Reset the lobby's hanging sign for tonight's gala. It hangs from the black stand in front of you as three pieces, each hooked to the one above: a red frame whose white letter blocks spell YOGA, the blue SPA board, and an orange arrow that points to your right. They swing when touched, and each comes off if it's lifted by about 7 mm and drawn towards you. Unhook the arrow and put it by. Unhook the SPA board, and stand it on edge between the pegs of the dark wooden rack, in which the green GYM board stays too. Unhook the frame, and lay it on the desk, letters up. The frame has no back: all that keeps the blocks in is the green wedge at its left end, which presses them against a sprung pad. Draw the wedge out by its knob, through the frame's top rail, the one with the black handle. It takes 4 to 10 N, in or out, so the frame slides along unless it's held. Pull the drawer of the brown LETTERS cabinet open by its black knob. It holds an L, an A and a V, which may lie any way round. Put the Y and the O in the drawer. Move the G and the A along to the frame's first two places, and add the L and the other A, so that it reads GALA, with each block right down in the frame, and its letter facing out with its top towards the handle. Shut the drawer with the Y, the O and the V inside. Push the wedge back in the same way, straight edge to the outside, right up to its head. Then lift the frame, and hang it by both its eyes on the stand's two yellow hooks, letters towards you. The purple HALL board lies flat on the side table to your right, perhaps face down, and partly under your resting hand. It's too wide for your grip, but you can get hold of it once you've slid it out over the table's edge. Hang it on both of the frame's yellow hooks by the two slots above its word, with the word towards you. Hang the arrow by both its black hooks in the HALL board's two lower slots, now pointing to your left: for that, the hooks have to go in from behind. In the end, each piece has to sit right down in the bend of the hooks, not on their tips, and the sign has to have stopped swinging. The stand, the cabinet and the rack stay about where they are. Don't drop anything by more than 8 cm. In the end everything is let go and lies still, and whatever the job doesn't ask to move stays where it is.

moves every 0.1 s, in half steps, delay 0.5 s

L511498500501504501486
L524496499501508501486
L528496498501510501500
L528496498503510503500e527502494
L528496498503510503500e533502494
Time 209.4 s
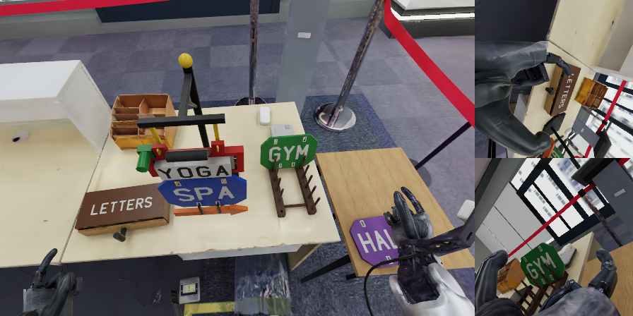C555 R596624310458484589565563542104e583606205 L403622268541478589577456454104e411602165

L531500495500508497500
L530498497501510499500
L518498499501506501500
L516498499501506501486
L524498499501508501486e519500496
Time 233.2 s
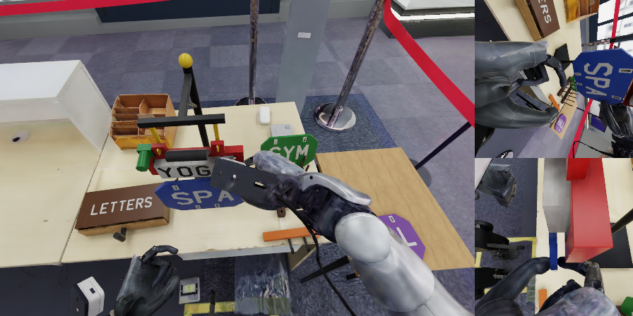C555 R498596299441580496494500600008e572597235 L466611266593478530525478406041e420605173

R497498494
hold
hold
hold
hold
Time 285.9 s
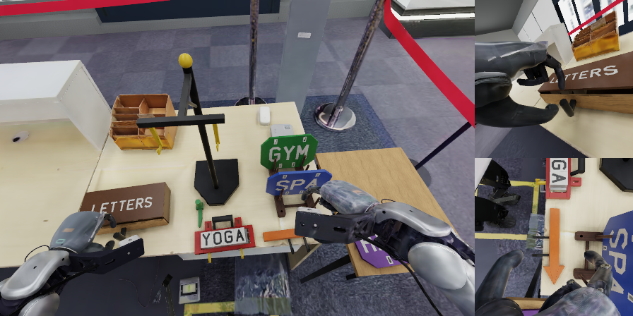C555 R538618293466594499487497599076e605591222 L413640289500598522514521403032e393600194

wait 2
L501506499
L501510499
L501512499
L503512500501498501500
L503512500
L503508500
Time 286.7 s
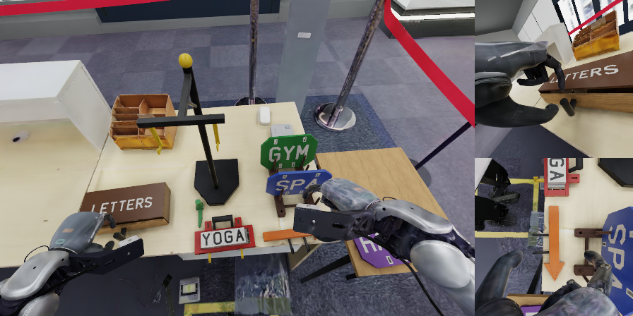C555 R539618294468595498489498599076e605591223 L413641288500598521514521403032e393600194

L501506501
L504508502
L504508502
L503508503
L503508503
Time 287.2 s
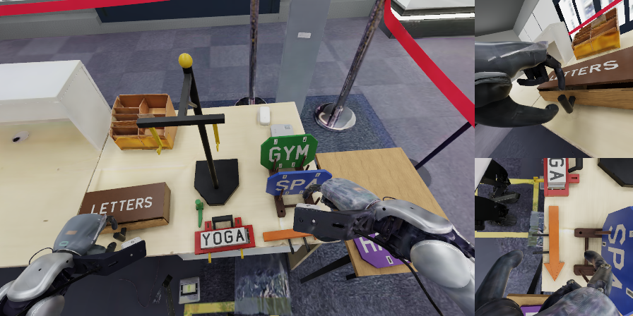C555 R539618294468595498489498599076e605591223 L413643288499598522515522404032e393601194

L503506503499500501500
L503506503
L501506504
L503504503
L503500503501500499466
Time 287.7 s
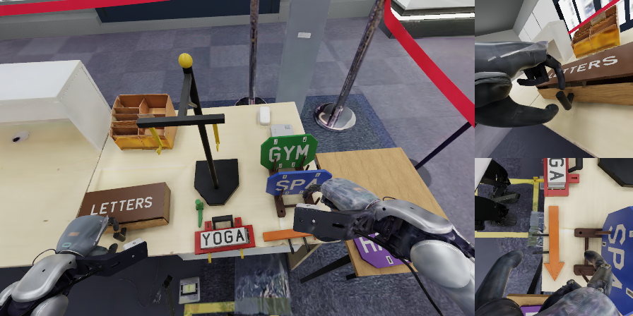C555 R539618294468595498489498599076e605591223 L413645288498598521515521403032e394601194

L503498503501500499466
L503498503501498499487
L503498503501498499487
L503498503500500500487
hold
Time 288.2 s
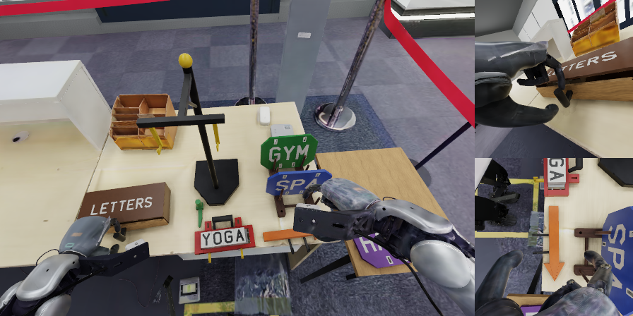C555 R539618294468595498489498599076e605591223 L413647288498598520515521403024e394601195

hold
hold
hold
hold
L503498492
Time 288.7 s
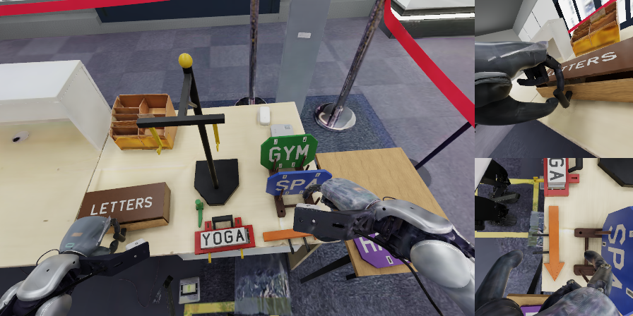C555 R539618294468595498489498599076e605591223 L413647288498598520515521403015e395601195

L505498479
L505500470
L504500469
L504500469
L502500479
L501498480
L502498473
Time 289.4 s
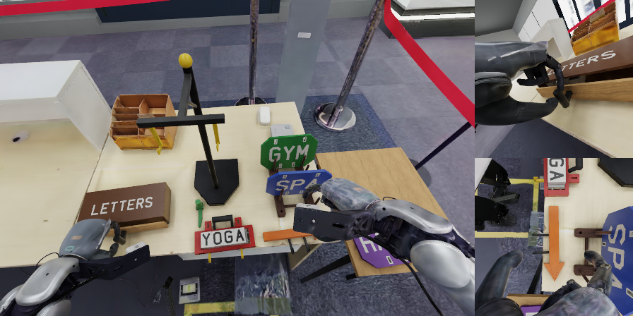C555 R539618294468595498489498599076e605591223 L414647285498598520515520403015e394601193

L502500470
L502500473
L501500475
L502500476
L502498479
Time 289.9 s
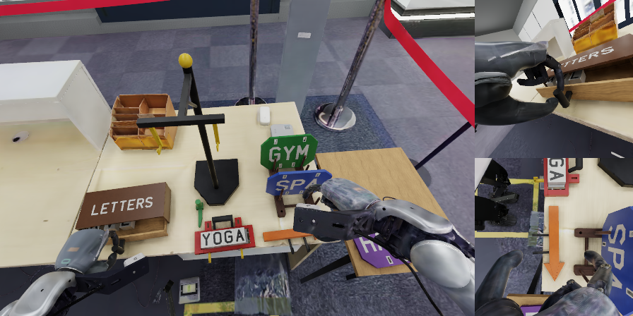C555 R539618294468595498489498599076e605591223 L415647279498598520515520403015e394601187

L501498480
L501500483
L501500486
L501498486
L501498486
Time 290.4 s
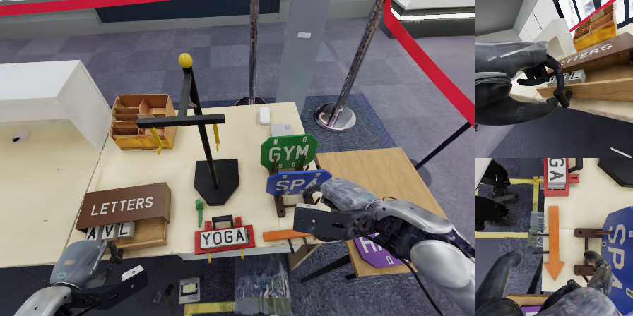C555 R539618294468595498489498599076e605591223 L416647273498598520515520403015e393600181

L500500489
L499500490
L499498490
L500498489
L499500490
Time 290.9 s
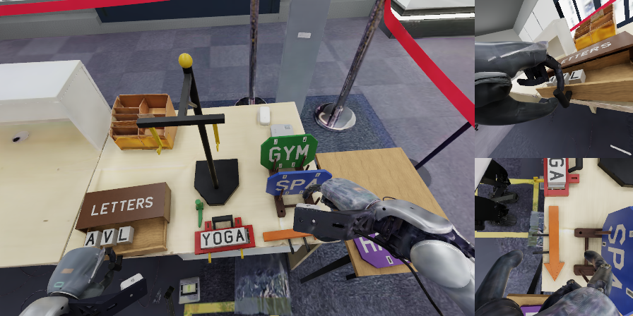C555 R539618294468595498489498599076e605591223 L416647269498598520515520403015e393600178

L499500490
L500498489
L499498493
L499500493
L499500490
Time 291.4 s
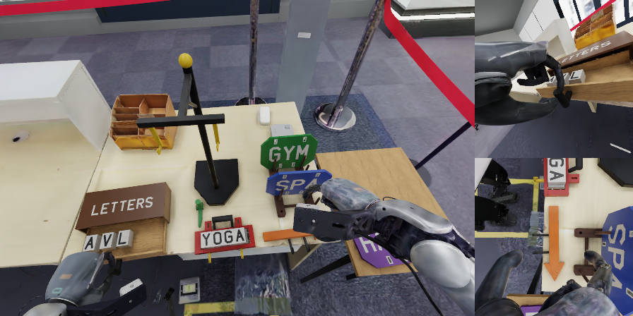C555 R539618294468595498489498599076e605591223 L417647267498598520515520403015e393599176

L500500489
L499500493
L499498496501500501522
L497498497501500501522e507502493
L499500499500500500515
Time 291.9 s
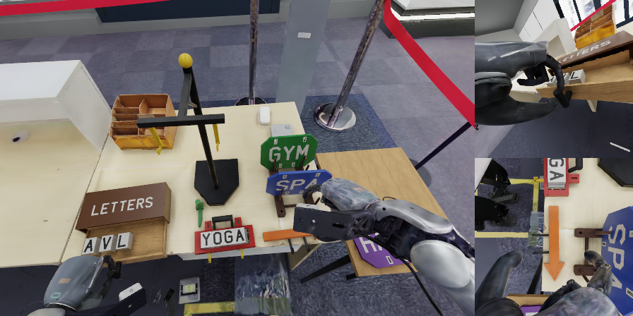C555 R539618294468595498489498599076e605591223 L417647265498598520515520403015e393599174

L502504496
L499504496
L497502497
L497502497
L497502497
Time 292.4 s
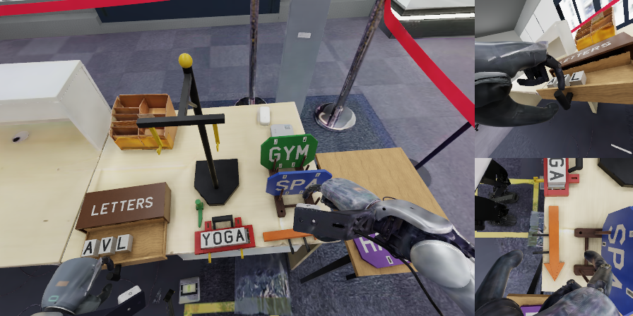C555 R539618294468595498489498599076e605591223 L417646264498598521515522403029e393598173

L497502497
L497502497
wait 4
L501488501
L501476501
L503470503501500499500
L501472501500500497500
L501474501
L505476509497498497515
L509478516495498494515
L513474523497500491508
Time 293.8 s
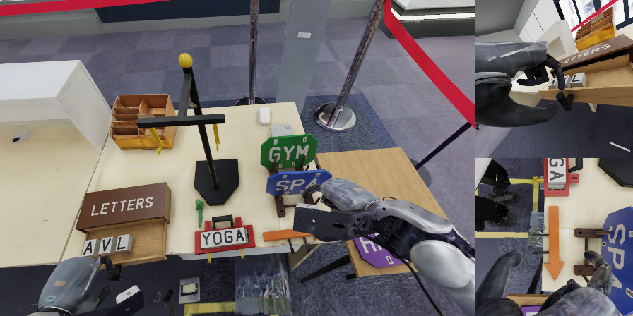C555 R539618294468595498489498599076e605591223 L417644264498598521515520403030e393598173

L513474523497500491500
L513476523497500491500e522514521
L513474526497498491500e525514524
L519474523496498490500
L511480517499500493500
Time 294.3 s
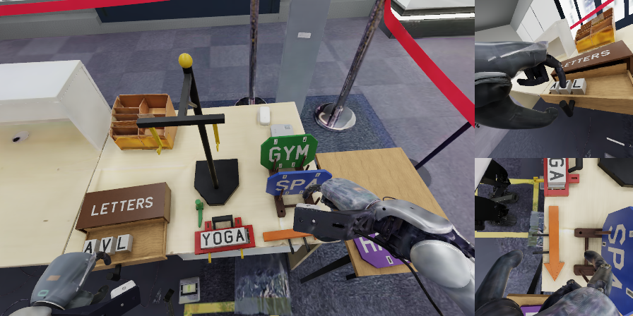C555 R539618294468595498489498599076e605591223 L419638265502599517516516403042e393599174

L505490520502500496507
L503496521499500496507
L505496523499500496500
L505494523500500494500
L506496519
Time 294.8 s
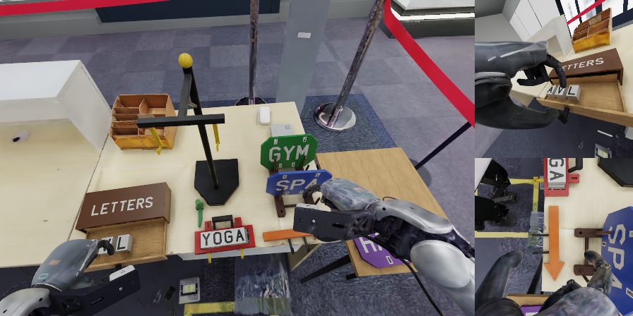C555 R539618294468595498489498599076e605591223 L422633270509599512518510402043e396601180

L504496516502500496500
L504498516
L504498516500500497500
L505496514
L504496513499500496500
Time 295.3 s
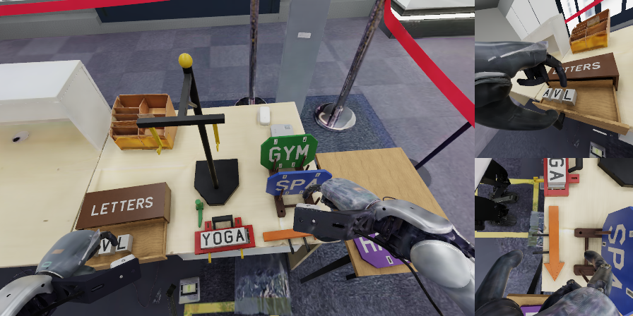C555 R539618294468595498489498599076e605591223 L422632274513599511518508402047e397602184

L504496513
L502496514
L504498513500500497500
L505498512
L504498513500500497500
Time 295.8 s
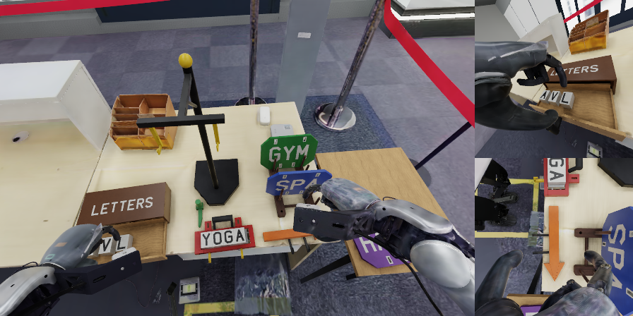C555 R539618294468595498489498599076e605591223 L423632277516598510518507402048e398602187

L504496513502500496500
L502496511502500496500
L502498511
L503498509
L503496506
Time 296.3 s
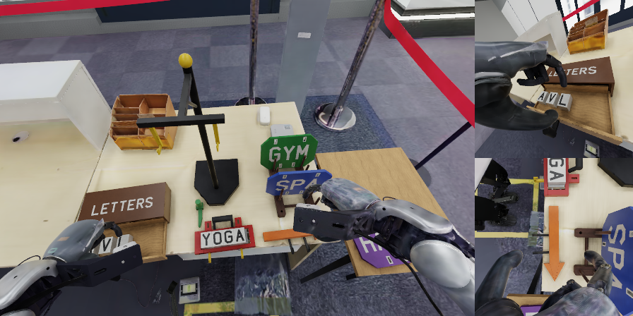C555 R539618294468595498489498599076e605591223 L423632279518598509518506402048e398603189

L503498503
L503498503
L503498503
L503498503
L503498503
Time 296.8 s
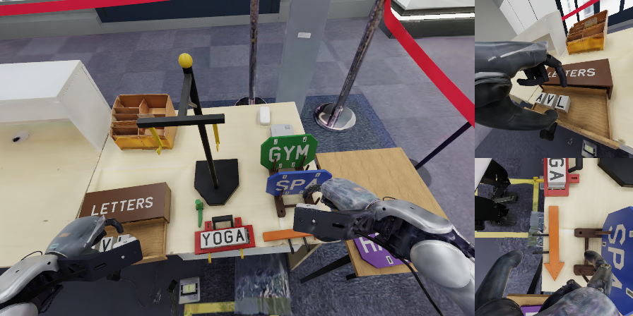C555 R539618294468595498489498599076e605591223 L424632281520598510518506402048e398603191

L503498503
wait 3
L511504503499500499500
L523508504
L528508504499502496500
L527508505
L527506505
L527506505500500497500
L528506507
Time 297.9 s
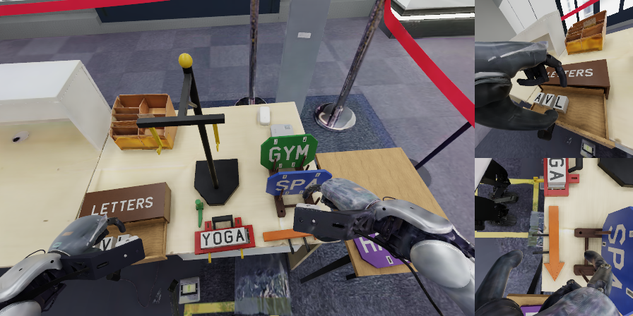C555 R539618294468595498489498599076e605591223 L425632282520597509518506402048e399603192

L527508505500500497500
L528508504
L528508504500500497500
L530506505499500496500
L527508505
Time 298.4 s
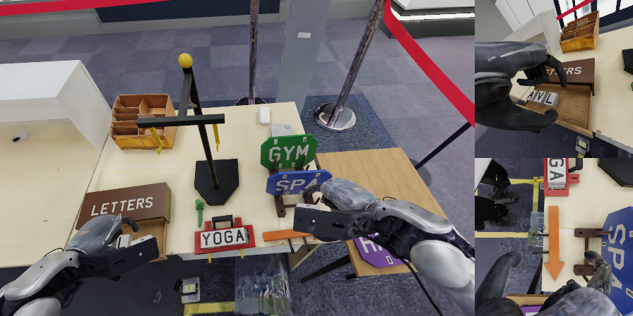C555 R539618294468595498489498599076e605591223 L432634283523597508517505402048e403604193

L528508507500500497500
L527508505502502496500
L527506505
L527508505500500497500
L530506505
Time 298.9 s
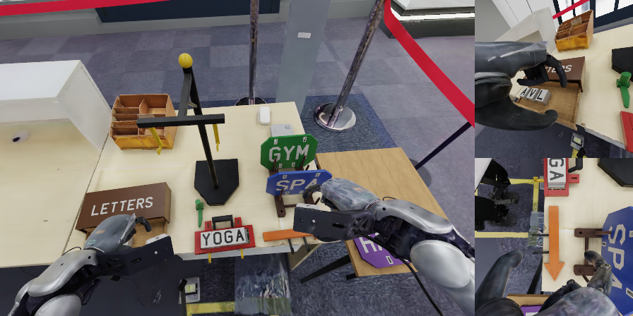C555 R539618294468595498489498599076e605591223 L439637283525596508517504401048e408605195

L528508504499500496500
L528508504
L528506504
L528506507500500497500
L528508507
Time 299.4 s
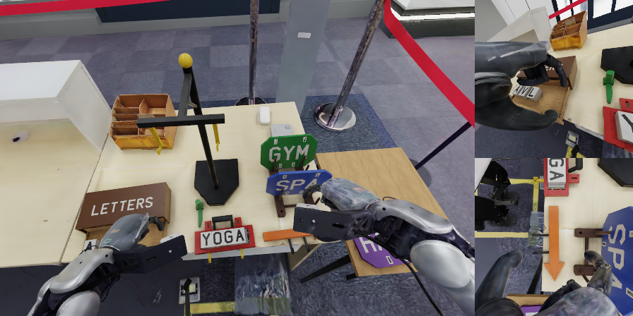C555 R539618294468595498489498599076e605591223 L446639285528596508516503401048e412606196

L528508504500502497500
L528506504499502496500
L527506505
L530506505500500497500
L527506505
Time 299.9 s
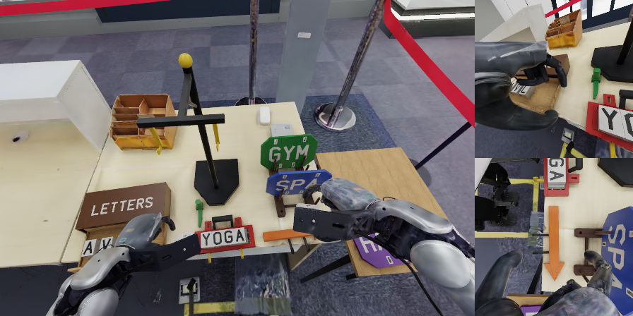C555 R539618294468595498489498599076e605591223 L453641286530595507516502401048e416606198

L524506505500500497500
L518504505
L517504503
L517504503500502497500
L518504502
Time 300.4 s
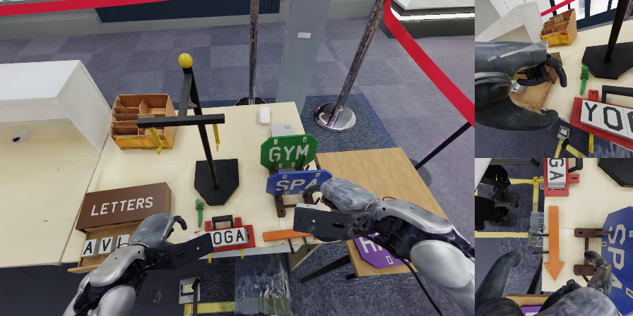C555 R539618294468595498489498599076e605591223 L460643287532594506515501401048e421606200

L515504502
L514502503
L511502503500500497500
L511502503
L511504500e494498508
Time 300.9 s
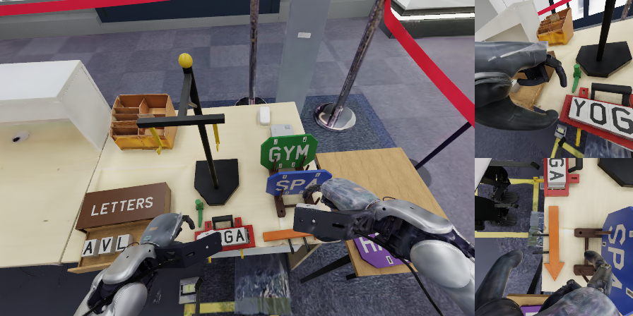C555 R539618294468595498489498599076e605591223 L465645287534594506515501401048e424606202

L511502500e493498510
L501504504
L504502504
L507502502
L508502503
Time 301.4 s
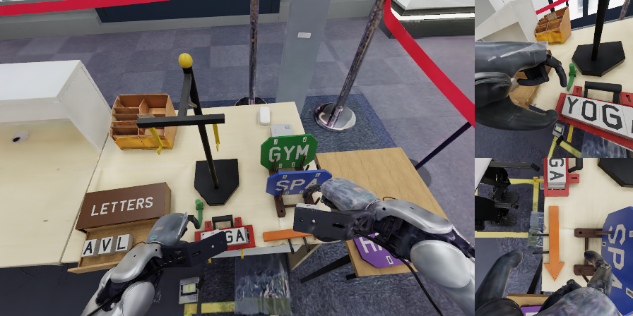C555 R539618294468595498489498599076e605591223 L469646288536593506515500401048e425605203

L508502503500500497500
L510502502
L510502502
L510502502
L507500502
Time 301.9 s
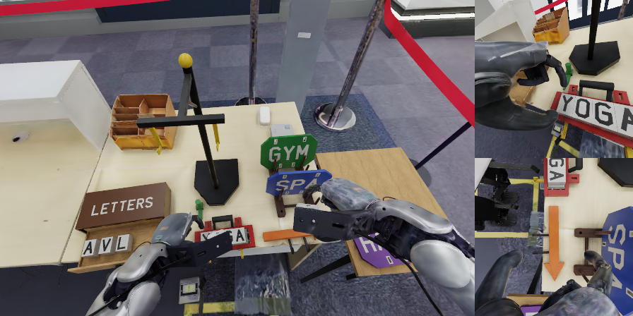C555 R539618294468595498489498599076e605591223 L471646288535593506515500401048e425605204

Le493498507
Le490500507
L493502504
L494502503
hold
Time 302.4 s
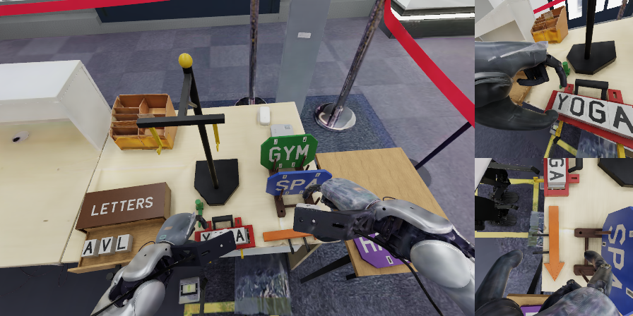C555 R539618294468595498489498599076e605591223 L473647288537593505515500401048e427605205

hold
L497510500
L499522499499502499500
L497526497
L497522500499502501500
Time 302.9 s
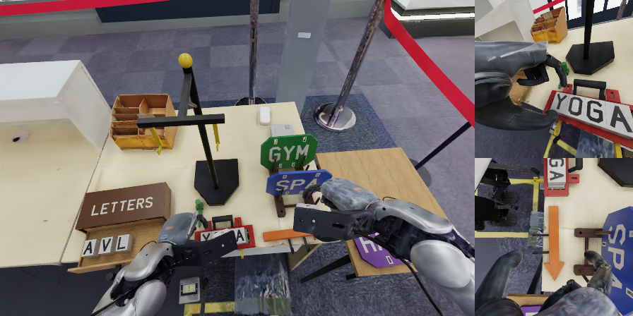C555 R539618294468595498489498599076e605591223 L473647289537593506515500401048e426605206

L499516499
L500510500
L500508500
L501504501500500500460e491498508
L503502500500500500460e491498508
L494500503501500501465
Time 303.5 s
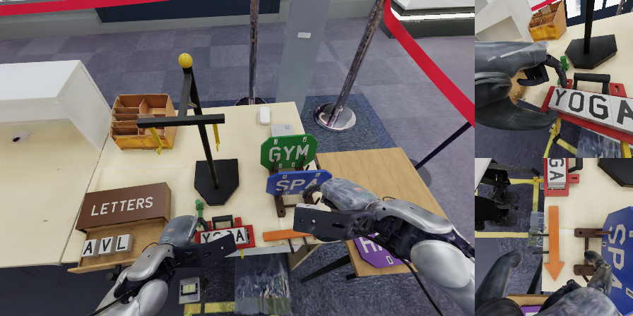C555 R539618294468595498489498599076e605591223 L473652288537593504513499401048e425604207

L496502501500500500469
L497502500500500500469
L497502500499500501469
L497490500
L497478500
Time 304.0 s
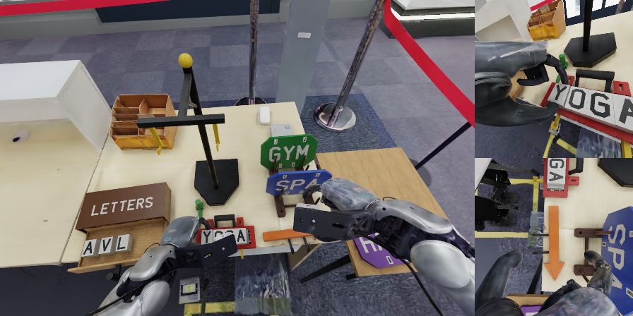C555 R539618294468595498489498599076e605591223 L474653288537593504513499401034e425604208

L497472500
L499474499
L499474499
L499476499
L497488497
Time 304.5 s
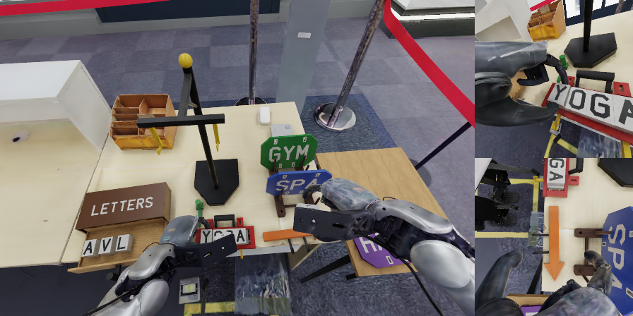C555 R539618294468595498489498599076e605591223 L473652288537593504513499401034e424604208

L497498497
L497502497
hold
hold
hold
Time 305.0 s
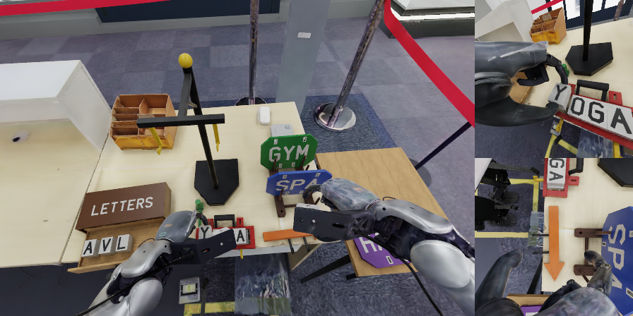C555 R539618294468595498489498599076e605591223 L473645289537593504513499401034e423604207

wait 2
L489500500
L477500499
L470500498500498500490
L470500498
L470502498
L469502499500498500490
L469500499
L476500498
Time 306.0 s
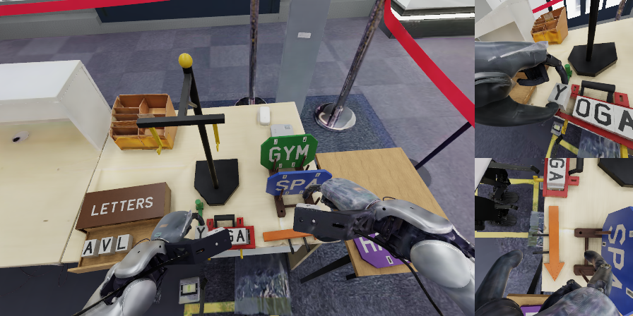C555 R539618294468595498489498599076e605591223 L470645288537593504513499401034e421605206

L476500498e499502487
L473500498500498500490e499502487
L479502495
L475500496
L469500499500498500490
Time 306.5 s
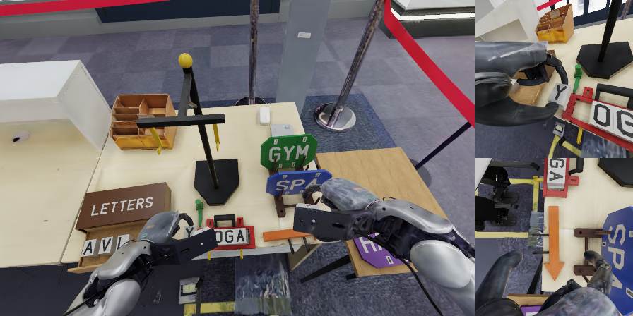C555 R539618294468595498489498599076e605591223 L463644288537593504515499401034e417605204

L470500500
L472500499
L476500498499498501490
L476502498
L475500499
